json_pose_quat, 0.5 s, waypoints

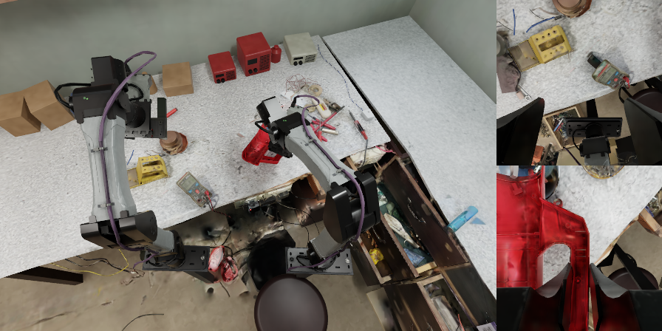R 326 -113 139, 46 -22 -86, -44 -90 -1, 18. L 277 272 299, 47 0 -88, 0 -100 0, 87. Camera -132 -20 913, 46 2 -89, 2 -100 -1
{"right": {"position": [0.326, -0.113, 0.139], "rotation": [0.056, 0.939, -0.218, 0.259], "gripper": 0.018}, "left": {"position": [0.277, 0.272, 0.299], "rotation": [0.001, -0.970, 0.002, -0.245], "gripper": 0.087}}

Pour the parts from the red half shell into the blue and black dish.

{"right": {"position": [0.334, -0.115, 0.145], "rotation": [0.032, 0.967, -0.207, 0.142], "gripper": 0.000}, "left": {"position": [0.277, 0.272, 0.300]}}
